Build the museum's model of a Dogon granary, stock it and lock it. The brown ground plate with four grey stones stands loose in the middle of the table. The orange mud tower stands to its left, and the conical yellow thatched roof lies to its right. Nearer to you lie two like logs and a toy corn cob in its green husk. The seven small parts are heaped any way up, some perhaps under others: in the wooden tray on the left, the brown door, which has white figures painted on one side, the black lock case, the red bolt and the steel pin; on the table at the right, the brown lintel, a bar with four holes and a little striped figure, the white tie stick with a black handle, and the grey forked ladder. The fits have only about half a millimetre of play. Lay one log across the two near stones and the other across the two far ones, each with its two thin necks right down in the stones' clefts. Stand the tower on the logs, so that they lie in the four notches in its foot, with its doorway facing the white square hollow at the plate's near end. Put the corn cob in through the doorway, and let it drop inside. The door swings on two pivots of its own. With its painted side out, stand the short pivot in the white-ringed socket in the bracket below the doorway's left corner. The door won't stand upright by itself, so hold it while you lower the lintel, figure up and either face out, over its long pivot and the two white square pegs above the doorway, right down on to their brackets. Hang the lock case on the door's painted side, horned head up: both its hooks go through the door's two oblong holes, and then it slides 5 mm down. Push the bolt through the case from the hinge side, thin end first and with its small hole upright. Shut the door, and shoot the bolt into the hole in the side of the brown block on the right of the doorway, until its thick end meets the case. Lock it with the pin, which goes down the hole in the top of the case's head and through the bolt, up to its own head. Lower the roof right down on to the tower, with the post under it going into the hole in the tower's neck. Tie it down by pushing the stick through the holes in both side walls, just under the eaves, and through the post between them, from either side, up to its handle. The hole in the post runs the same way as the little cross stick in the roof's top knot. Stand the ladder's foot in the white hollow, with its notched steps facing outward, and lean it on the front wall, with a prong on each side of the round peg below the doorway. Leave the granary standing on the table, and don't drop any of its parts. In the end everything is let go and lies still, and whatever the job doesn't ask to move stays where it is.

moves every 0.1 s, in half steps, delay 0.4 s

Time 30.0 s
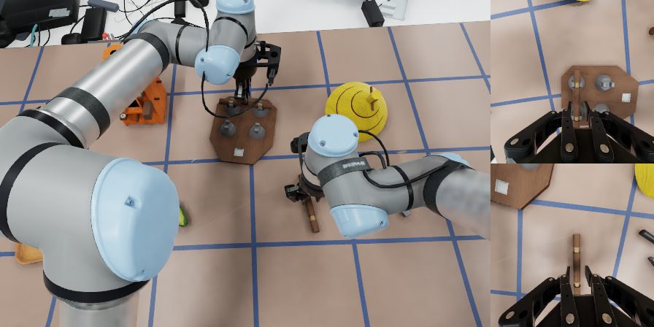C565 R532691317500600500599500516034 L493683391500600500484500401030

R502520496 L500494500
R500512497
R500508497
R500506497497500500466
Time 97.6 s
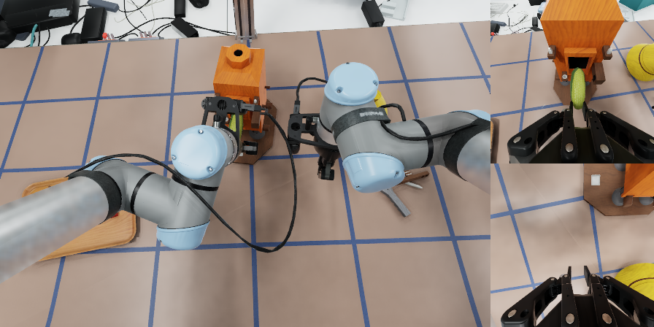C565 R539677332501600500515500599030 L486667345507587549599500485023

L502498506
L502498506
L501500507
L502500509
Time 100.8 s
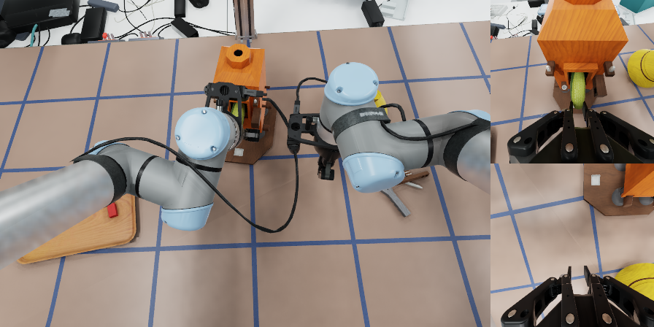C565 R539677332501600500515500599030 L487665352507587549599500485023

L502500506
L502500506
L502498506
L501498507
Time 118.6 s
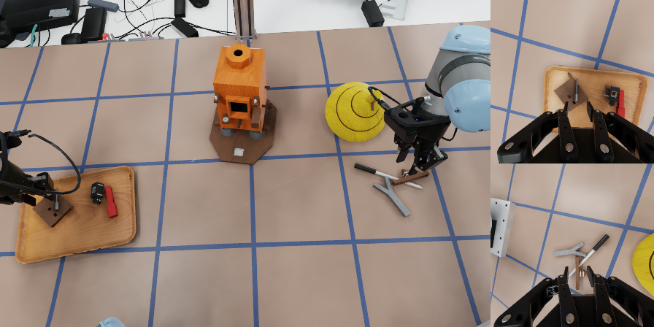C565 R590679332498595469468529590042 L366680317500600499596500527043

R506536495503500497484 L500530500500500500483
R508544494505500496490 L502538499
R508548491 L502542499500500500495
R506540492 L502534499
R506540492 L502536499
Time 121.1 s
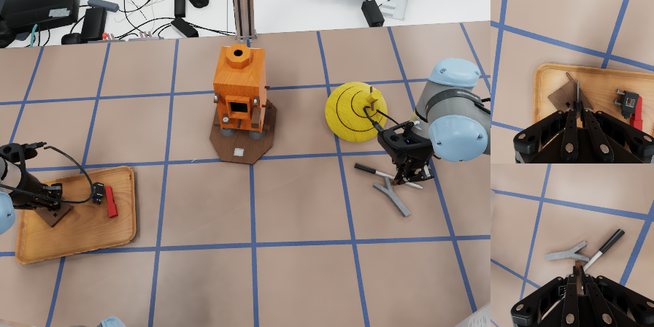C565 R592693328500596472469527591010 L366693317500600500596500527010

hold
hold
hold
hold
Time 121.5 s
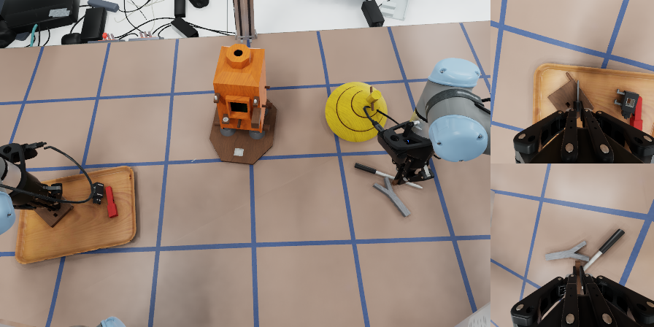C565 R592693328500596472469527591010 L366693317500600500596500527010

hold
R499476498 L500472500
R499450498 L500448500
R499426498 L498424501
R500406503 L497406503
R500422503 L497424503
R500442503 L497444503
R501464502 L498466501
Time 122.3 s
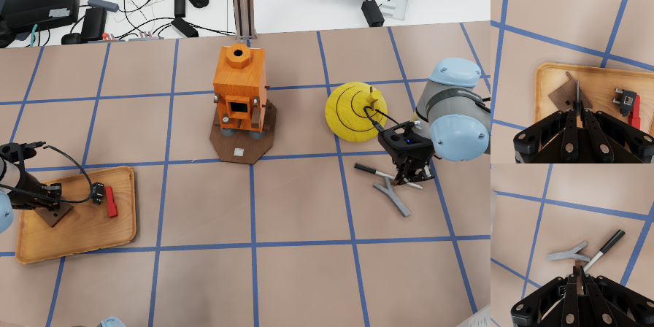C565 R591692328499596471469527591010 L366691316500600499596500527010

R501480502 L498480501
R501488502 L497488503
R500492503 L497492503
R500494503 L497494503
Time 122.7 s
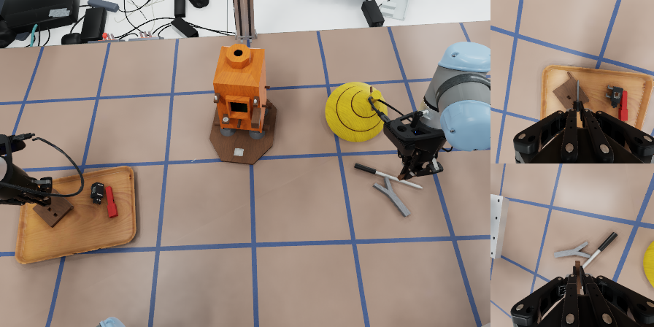C565 R591683328499596471469527591010 L366682316500600499596500527010

R500496503
hold
hold
hold
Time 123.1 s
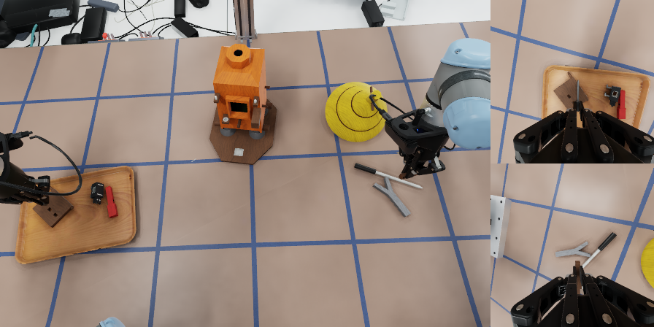C565 R592681328500596472469527591010 L366681316500600499596500527009

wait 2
L502504512
L501506523
L500510534
L502512543
L500512547
L501512548
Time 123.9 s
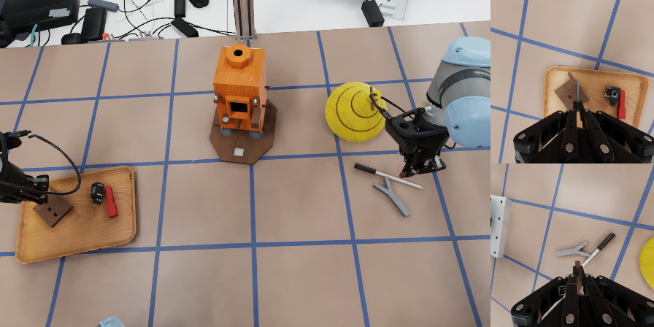C565 R591681328500596472469527591010 L366680317500600500596500527009

L500510544
L500510544
L500510544
L502510546
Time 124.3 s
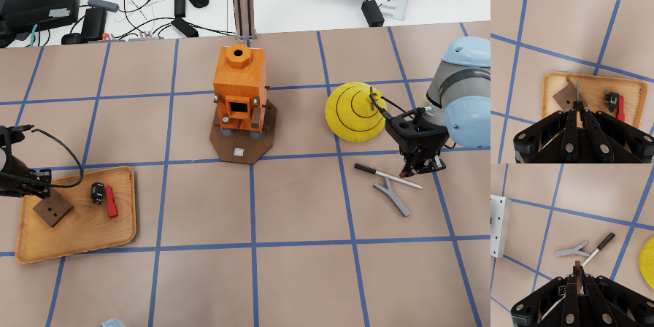C565 R592681329500596472469526591010 L365681322500600500596500527009

L500512547
L501512548
L501512548
L502512543
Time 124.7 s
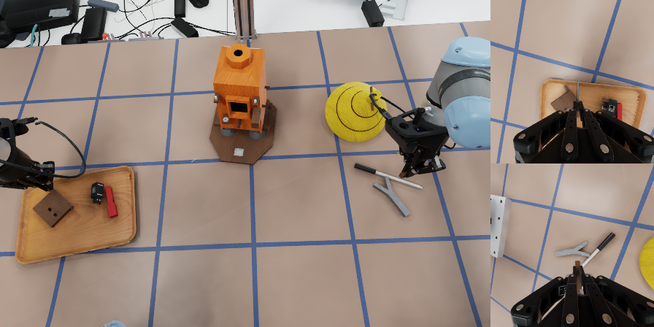C565 R591681328500596472469527591010 L365682327500600500596500527009

L502512543
L502512543
L502512546
L500512547
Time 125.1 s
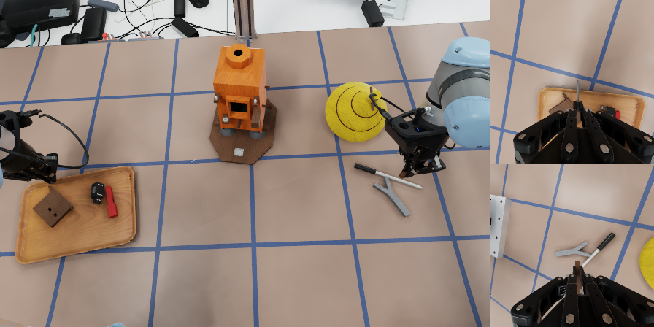C565 R591681328500596472469527591010 L365683333500600500596500527009

L501512548
L501512548
L502510543
L501516536
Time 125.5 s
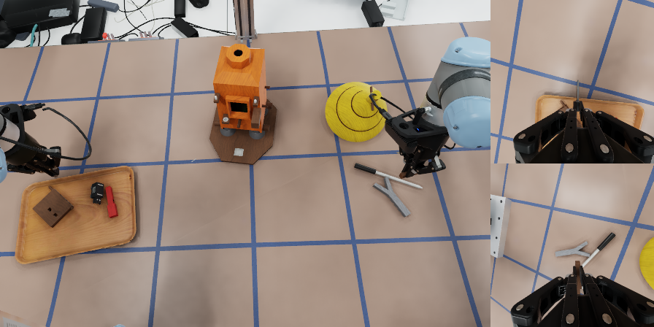C565 R591681328500596472469527591010 L365684338500600500596500527009

L502522530
L502526524
L501528520
L501528517
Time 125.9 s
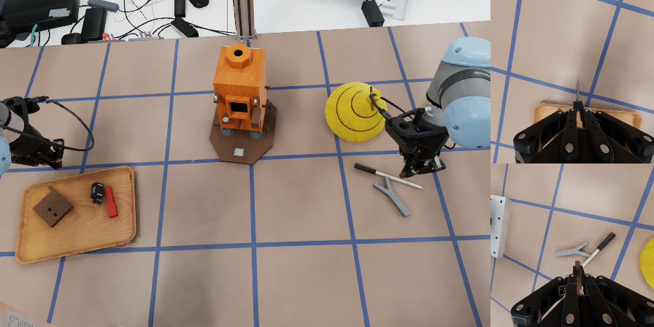C565 R591681328500596472469527591010 L365686344500600500596500527009

L502526514
L502524514
L500522513
L502520512
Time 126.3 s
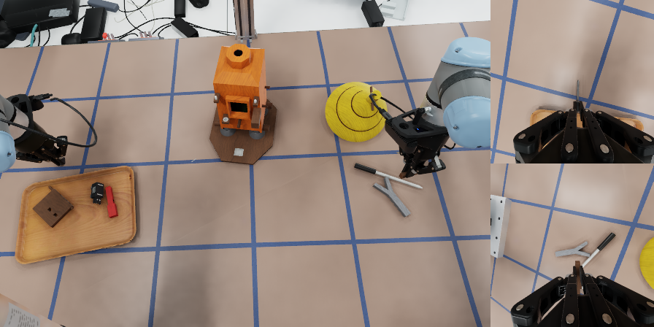C565 R591681328500596472469527591010 L365688347500600500596500527009

L501518510
L502516509
L502516509
L502512506
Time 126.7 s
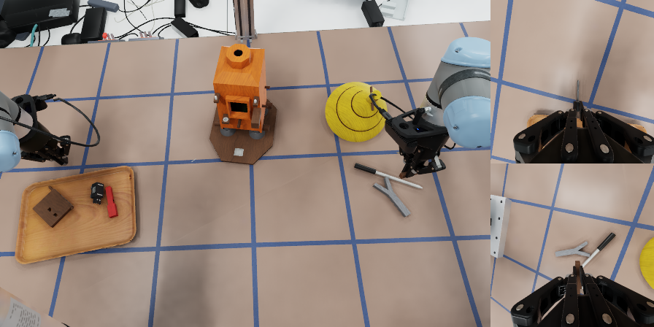C565 R591681328500596472469527591010 L365691349500600500596500527009

L501512504
L501512502
L501512502
L503512500
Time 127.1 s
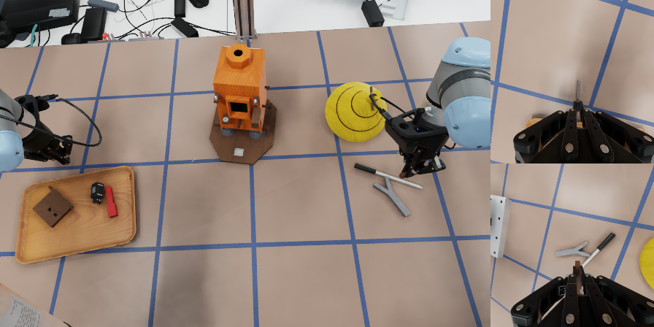C565 R591681328500596472469527591010 L365692350500600500596500527009

L503512500
L502512499
L502512499
L503512497
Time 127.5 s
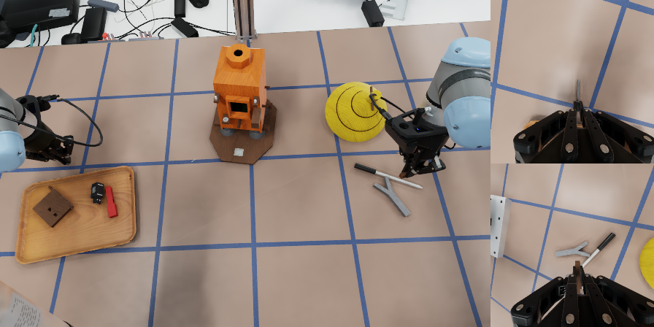C565 R591681328500596472469527591010 L365694350500600500596500527009

L503512497
L503512497
L503512497
L503512497
